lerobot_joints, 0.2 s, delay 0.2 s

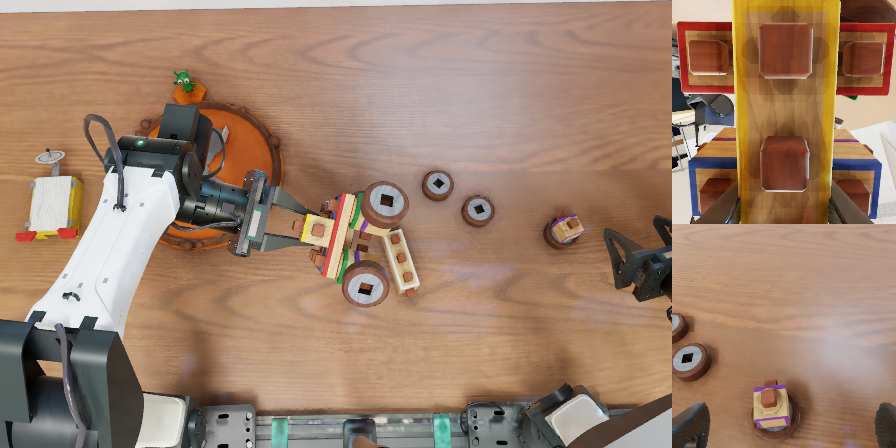R joints -55 72 35 -26 -58 -52, 255 -377 159, 85 26 -46, 25 -96 -9, 75. L joints -9 91 66 -67 68 -69, 244 66 222, -12 -91 -39, 92 -25 29, 31. Camera 23 33 887, 32 0 -95, -1 -100 0
{"right_j1.pos": -55.5, "right_j2.pos": 71.7, "right_j3.pos": 35.5, "right_j4.pos": -25.9, "right_j5.pos": -57.8, "right_j6.pos": -52.3, "right_grip.pos": 82, "left_j1.pos": -8.7, "left_j2.pos": 91.4, "left_j3.pos": 66.0, "left_j4.pos": -67.4, "left_j5.pos": 67.8, "left_j6.pos": -68.9, "left_grip.pos": 34}

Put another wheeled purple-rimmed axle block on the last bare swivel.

{"right_j1.pos": -59.8, "right_j2.pos": 95.9, "right_j3.pos": 19.4, "right_j4.pos": 14.6, "right_j5.pos": -71.8, "right_j6.pos": -59.7, "right_grip.pos": 83, "left_j1.pos": -8.7, "left_j2.pos": 91.4, "left_j3.pos": 66.0, "left_j4.pos": -67.4, "left_j5.pos": 67.8, "left_j6.pos": -68.9, "left_grip.pos": 0}
